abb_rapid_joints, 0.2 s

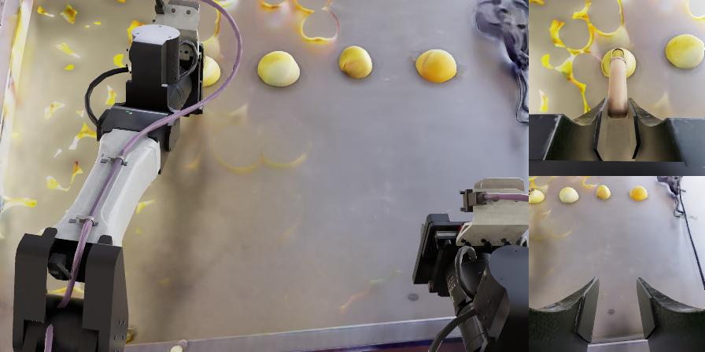R joints -5 80 32 35 -5 -1, 412 -228 149, 98 1 -22, 1 -100 0, 48. L joints -9 158 141 -8 0 0, 713 99 69, 89 -14 -42, -16 -99 0, 23. Camera -1 1 852, 57 -2 -82, -1 -100 2
T_ROB_R: MoveAbsJ [-4.6,79.7,31.9,35.2,-4.8,-1.0], vmax, fine, tool0;
T_ROB_R: g_MoveTo 47.8;
T_ROB_L: MoveAbsJ [-8.7,157.9,140.9,-8.2,0.3,-0.2], vmax, fine, tool0;
T_ROB_L: g_MoveTo 23.3;

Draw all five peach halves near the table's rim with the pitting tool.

T_ROB_R: g_MoveTo 47.4;
T_ROB_L: MoveAbsJ [-9.2,150.7,133.8,-13.1,-0.3,-0.2], vmax, fine, tool0;
T_ROB_L: g_MoveTo 0.0;
